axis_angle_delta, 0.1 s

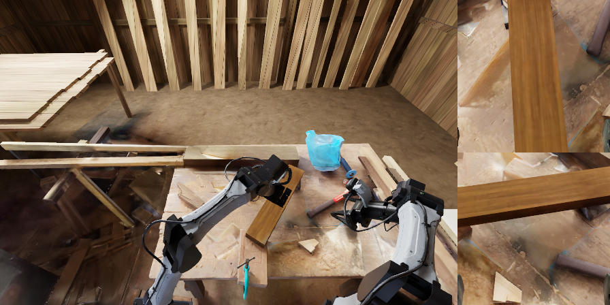R 303 -335 270, 50 57 -66, 75 -66 0, 95. L 368 -106 253, 48 -36 -80, -58 -82 3, 97. Camera -81 28 899, 70 5 -71, 6 -100 -1

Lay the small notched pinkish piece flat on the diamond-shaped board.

right position: 0.0 0.0 0.0
left position: 0.2 0.8 -2.0; rotation: 0.95 0.12 0.30 4.2; gripper: 9.8
